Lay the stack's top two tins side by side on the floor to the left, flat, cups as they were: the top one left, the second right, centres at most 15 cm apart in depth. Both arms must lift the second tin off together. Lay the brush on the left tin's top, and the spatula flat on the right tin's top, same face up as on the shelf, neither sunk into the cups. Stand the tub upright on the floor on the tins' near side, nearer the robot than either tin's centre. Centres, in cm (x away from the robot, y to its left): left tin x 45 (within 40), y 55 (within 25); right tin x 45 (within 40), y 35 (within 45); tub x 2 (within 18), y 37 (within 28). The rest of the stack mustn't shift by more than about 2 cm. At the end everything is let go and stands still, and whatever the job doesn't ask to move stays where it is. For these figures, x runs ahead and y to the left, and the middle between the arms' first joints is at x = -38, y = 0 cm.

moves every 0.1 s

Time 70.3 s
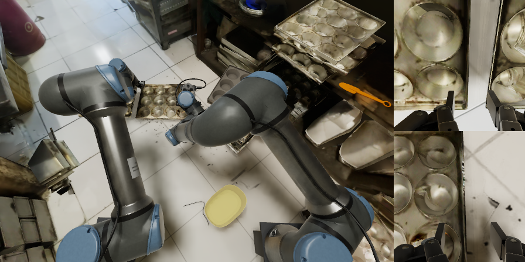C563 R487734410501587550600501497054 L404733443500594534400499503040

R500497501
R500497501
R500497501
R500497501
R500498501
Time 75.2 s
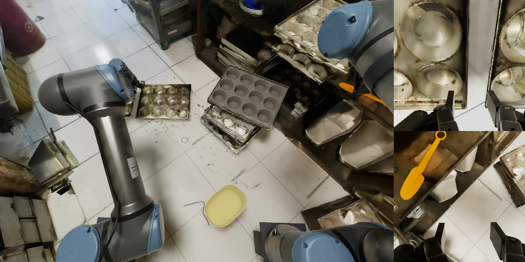C563 R621613341539592495486501401054 L404733442500594534400499503040

R566526537501526504500
R592541541501534504500
R598547533501533504500
R575538519500524503500
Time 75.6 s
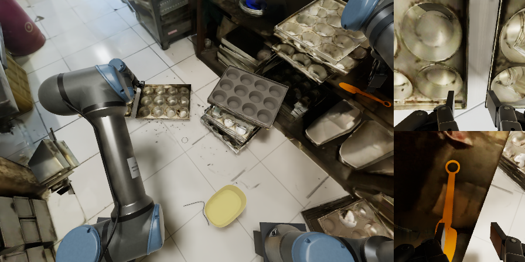C563 R653627354530594482448500415054 L404733442500594534400499503040

R538520508500512502500
R510506502500503500500
hold
hold
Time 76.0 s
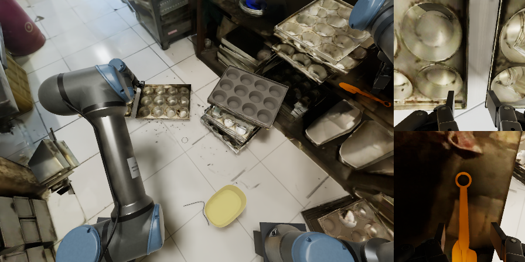C563 R659631355528594480442500418054 L404733442500594534400499503040

hold
hold
L512495498499502500500
L545482490498506500500
L592465475497512499500
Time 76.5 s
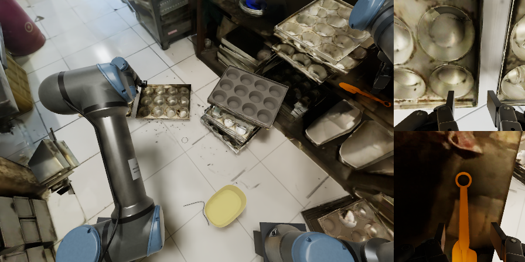C563 R659631355528594480442500418054 L409731441501594533400499505040

L633449453496517499500
L595464463497512499500
L606460445496514500500
L622454419495518500500
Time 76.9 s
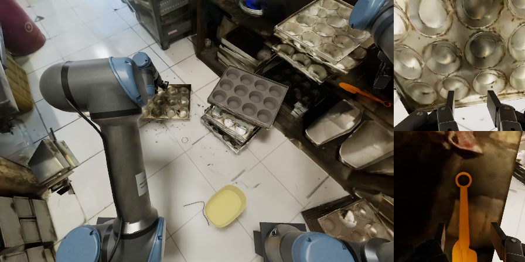C563 R659630355528594480442500418054 L454714423508596527403501525040

L609459426495516500500
L597462414495516500500
L596464393494518500500
L584468403496516500500
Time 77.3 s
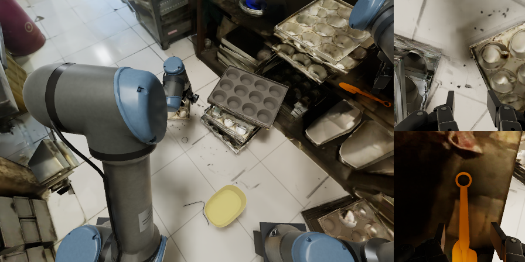C563 R659630355528594480442500418054 L493698387513597518411504546040

L563474407497514500500
L552479405496514501500
L557476386495516502500
L531486428497510501500
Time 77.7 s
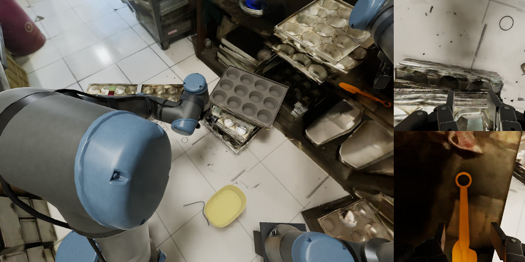C563 R659630355528594480442500418054 L512690353515598511421505561040

L512495467499504500500
L503499492
hold
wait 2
L508502479499502501500
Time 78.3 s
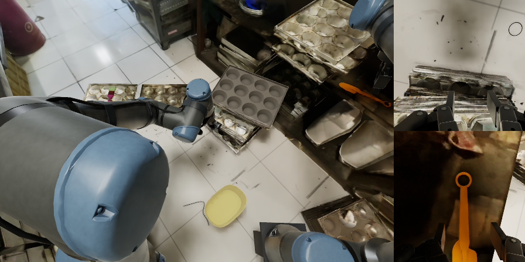C563 R659630355528594480442500418054 L514689347515598510422506562040

L522508425495508502500
L531514360490514504500
L521511390492511503500
L508512380492512504500
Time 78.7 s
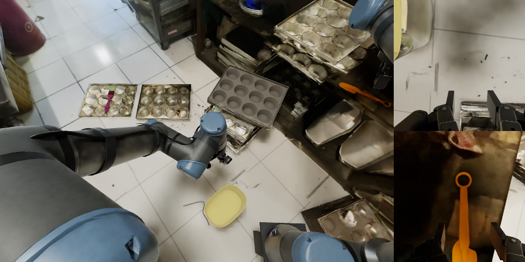C563 R659630355528594480442500418054 L522693309512599499431509572040

L495513380493512505500
L495511395494511504500
L492506443497506503500
L496503481
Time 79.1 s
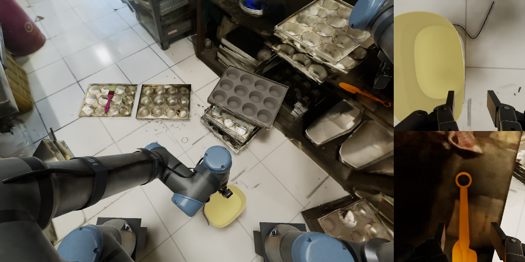C563 R659630355528594480442500418054 L520696280507599492438511578040

L497502484
hold
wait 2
R500504501 L500506500
R500508501 L500511500
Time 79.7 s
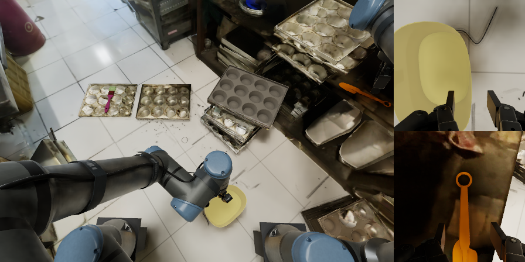C563 R659630355528594480442500418054 L520697276506599492439511579040

R500511500 L499514500499499500500
R500512499 L499513499
R500511500 L499512499
R500510500 L500511499
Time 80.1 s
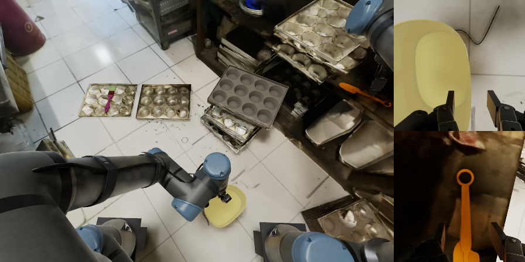C563 R659633356528594481442500418054 L519701276506599491439511578040

R500510500 L500510499
R500508499500501501500 L500508499
R500508499 L500507499
R500507499 L500506499
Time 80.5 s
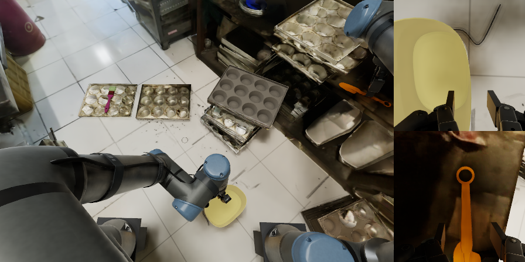C563 R659636356527594481442500419054 L520704276506599491439511578040

R500508499 L500507499
R500507499 L499507499
R500507499 L499506499
R500506500 L499505499
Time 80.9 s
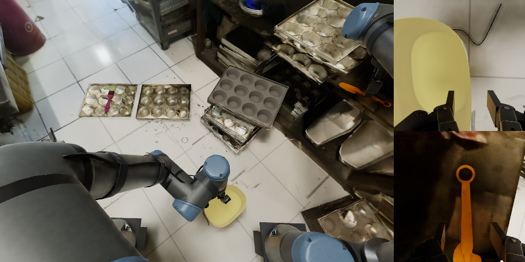C563 R659637356527594481442500419054 L519706276506599491439511578040

R500506500 L500505499
R500505499 L500505499
R500505499 L500504499
R500505499 L500504499
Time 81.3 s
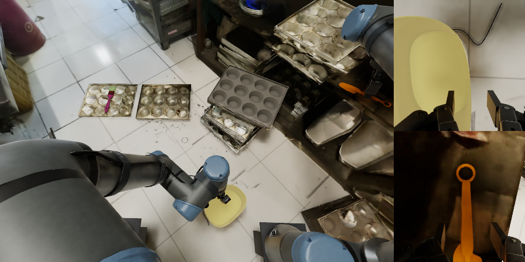C563 R659638356527594481442500419054 L519707276506599491439511578040

R500505500 L500504499
R500505499 L499504499500499500500
R500505499 L499504499
R500505499 L499504499
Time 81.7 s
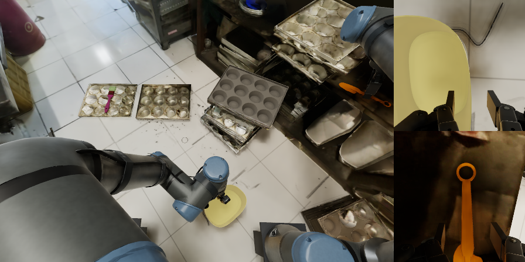C563 R659639356527594481442500419054 L519708276507599491438511578040

R500505499 L500504500
R500505499 L500503500
R500505499 L500503500
R500505500 L500503500
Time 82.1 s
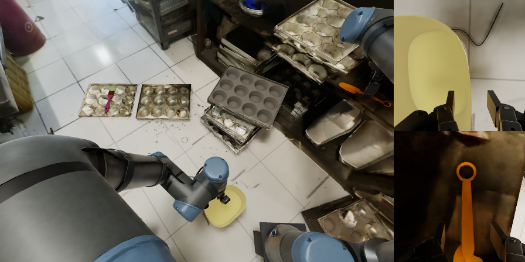C563 R659639356527594481442500419054 L519709276507599491438511578040

R500505500 L500503500
R500504499 L500503500
R500504499 L500502499
R500503499
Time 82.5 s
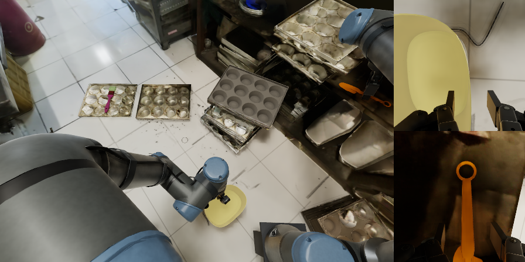C563 R659640356527594481442500419054 L519710276507599491438511578040

hold
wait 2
R500501500
R500502500
R500501500500500500460 L500500500500500500460
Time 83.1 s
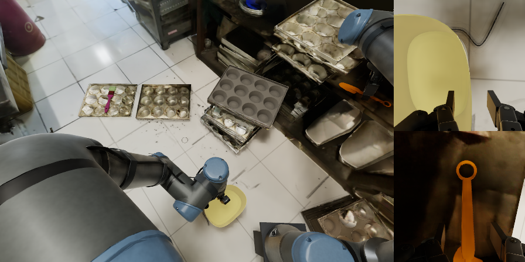C563 R659641356527594480442500419053 L519710276507599491438511578040

R500501500500500500460 L500500500500500500460
R500500500500500500460 L500500500500500500461
R500500500500500500462 L500500500500500500477
R500500500500500500478 L500500500500500500493
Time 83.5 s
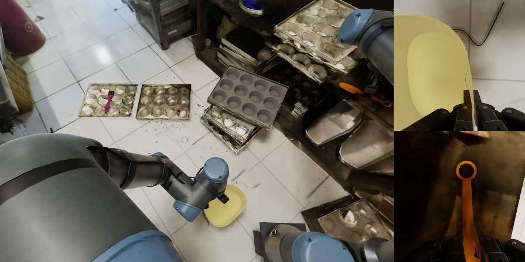C563 R659641356527594480442500419015 L519710276507599491438511578004

R500500500500500500485 L500500500500500500495
R500500500500500500485 L500500500500500500495
R500500499500500500485 L500500500500500500495
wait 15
R500495500 L500494500
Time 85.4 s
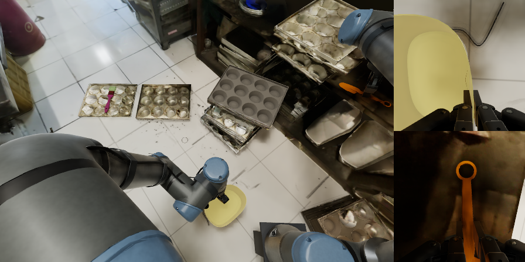C563 R659641356527594480442500419015 L519710276506599491438511578005

R500491500 L500488500
R500487500 L500483501
R500485500 L501481502
R500488500 L502486503
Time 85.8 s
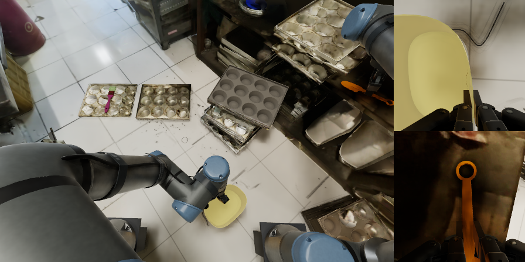C563 R659637355527594480442500419015 L519705275506599490438511578005

R500488501 L502486503
R500488501 L502485503
R500485501 L502481502
R499488500 L502485503
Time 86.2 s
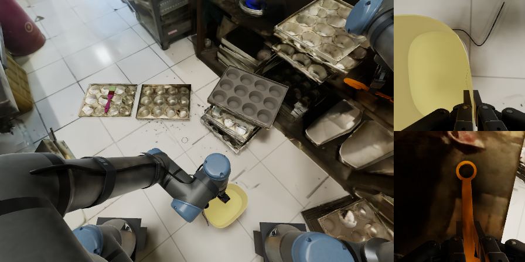C563 R659634356527594480442500419015 L519701275506599490438511578005

R500492500 L502491502
R500496500 L502496502
R500497501 L502497502
R500497501 L502498502
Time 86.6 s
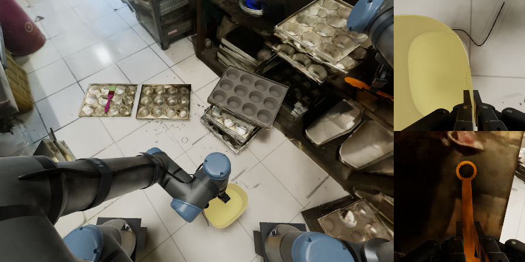C563 R659633356527594480442500419015 L519699275506599490438511578005

R500497501 L502498502
L502498502
L502498502
L501499502
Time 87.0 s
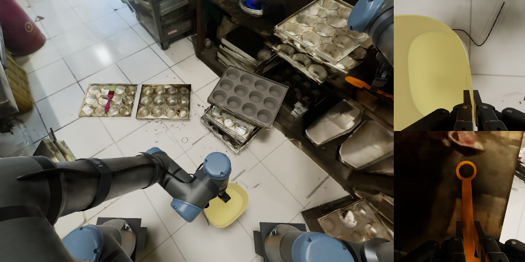C563 R659632356527594480442500419015 L519699276506599491438511578005

hold
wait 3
L499500502
L496500509
L490500520501502500495
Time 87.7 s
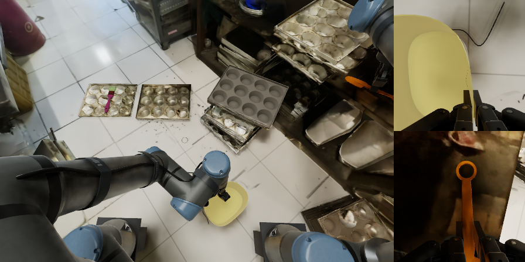C563 R659632356527594480442500419015 L519699278507599491438511578005

L484500533501503500495
L477501543501504500495
L470501551501504501495
L462502555501505501495
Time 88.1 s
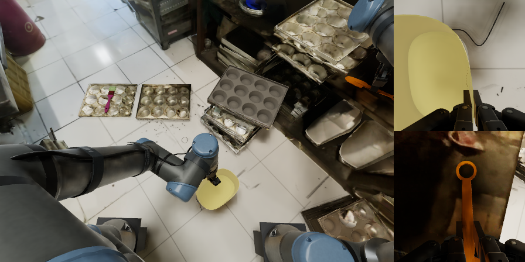C563 R659632356527594480442500419015 L510699294506600492442510581005

L454502559502505501495
L445502561501506501495
L436502561501506501495
L428502559500507501495
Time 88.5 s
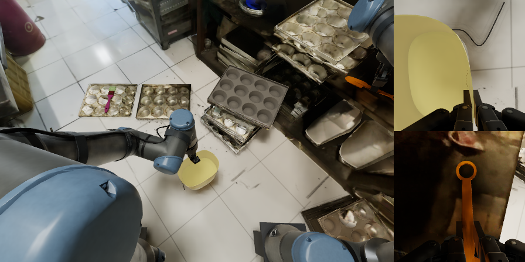C563 R659632356527594480442500419015 L490699316505600494448508585005

L421502554500507501495
L415502549500508502495
L411502542499507501495
L408502534499507501495
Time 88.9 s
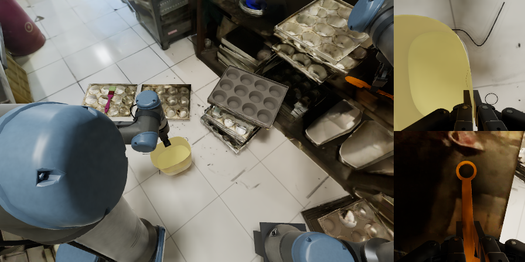C563 R659632356527594480442500419015 L459700334503600493456507590005

L407502525499507500495
L408502517499507501495
L411502509498507500495
L417501503498506500495
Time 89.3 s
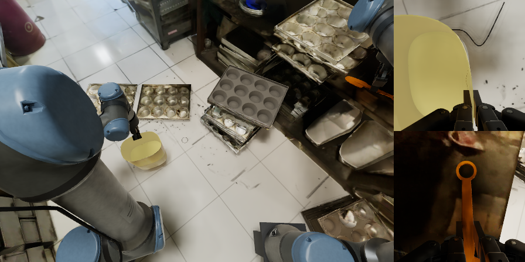C563 R659632356527594480442500419015 L426700340502600492464508593005

L424502497498506499495
L433501494498505499495
L442502491498504499495
L453501490498503500495
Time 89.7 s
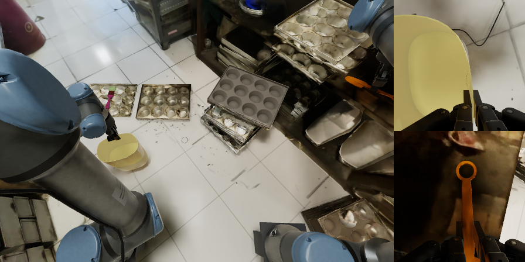C563 R659632356527594480442500419015 L402700339503599490470510595005

L466502491
L479501494499502500495
L491501497
L497500499
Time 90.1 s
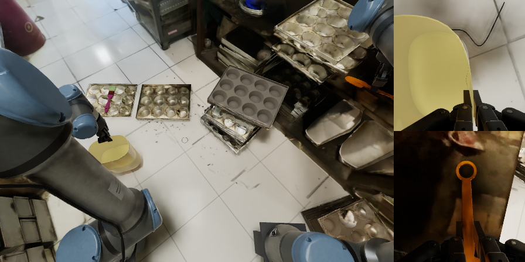C563 R659632356527594480442500419015 L395700337503599490472511595005

L500501499
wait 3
R498498485499502500490
R493495453499507500490
R489495424500511500490
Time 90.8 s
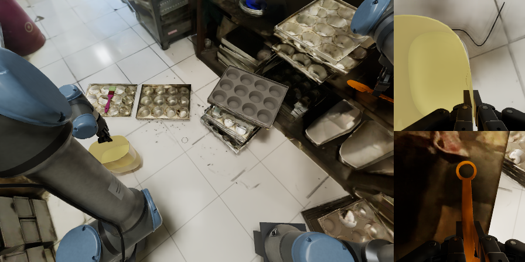C563 R657631346526594478438499422015 L395700337503599489472511595005

R490497429501510500490
R495500462500505500490
R499501490
hold
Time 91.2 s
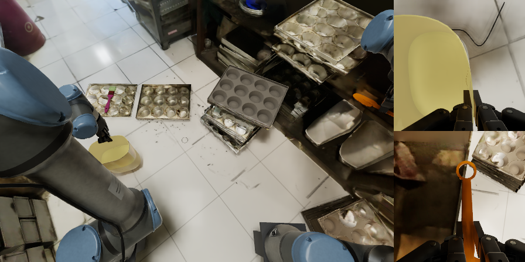C563 R655630332525594477433500426015 L395700337503599489472511595005

hold
hold
R492499503500497500490
R470492512500489500490
R440484521500477500490
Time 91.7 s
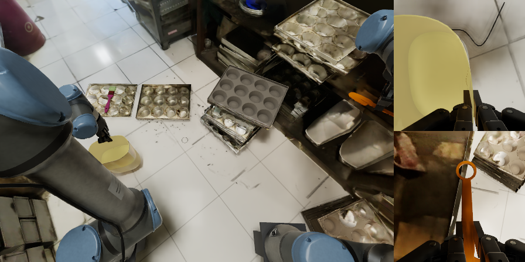C563 R649629335527594479439500420015 L395700337503599489472511595005

R414477525500468500490
R399475521500462500490
R396475513500461500490
R405478504500463500490
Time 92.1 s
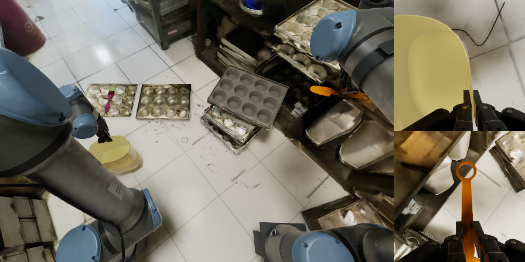C563 R614620342533594493481500402015 L395700337503599489472511595005

R423483498500470500490
R451489497500480500490
R478495498500491500490
R496499499
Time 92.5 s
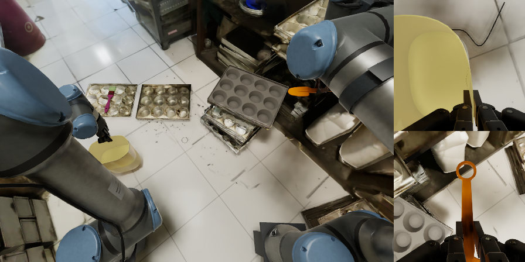C563 R597616342534594501504500400015 L395700337503599489472511595005

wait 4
R498500503500499500490
R490501514500497500490
R479503530500493500490
R466506547500489501490
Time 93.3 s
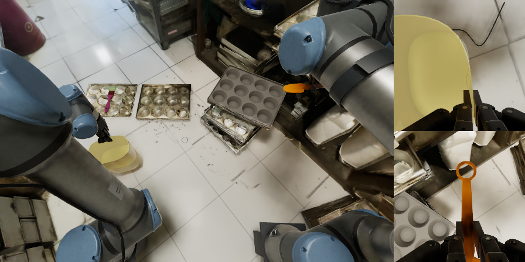C563 R593617348533594503510500400015 L395700337503599489472511595005

R455510561499485502490
R443516572499482502490
R431524581499479502490
R420533586499476502490
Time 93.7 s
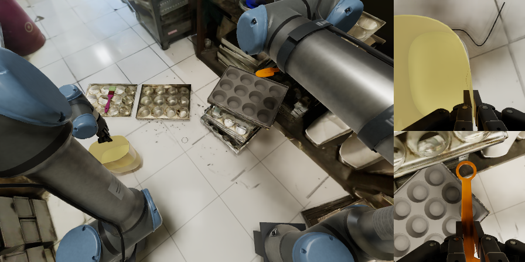C563 R571623375530595510533500405015 L395700337503599489472511595005

R410543588499474502490
R401554587499473501490
R393565583500472501490
R388575576500471501490
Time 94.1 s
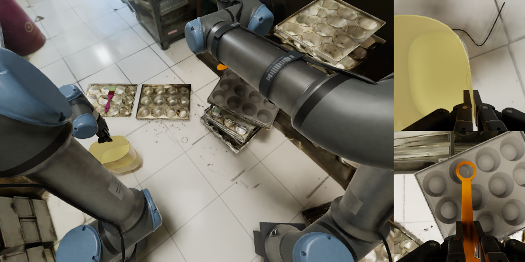C563 R540640403524595517559500419015 L395700337503599489472511595005

R386584566500471501490
R386592555500471500490
R389599543501471500490
R394602531501471499490
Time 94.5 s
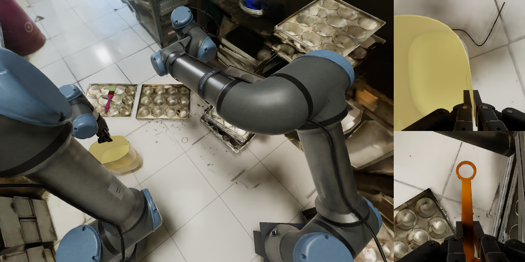C563 R495676426514595526587501450015 L395700337503599489472511595005

R401603520501473499490
R410600510501475499490
R422595501502477500490
R433586494502479499490
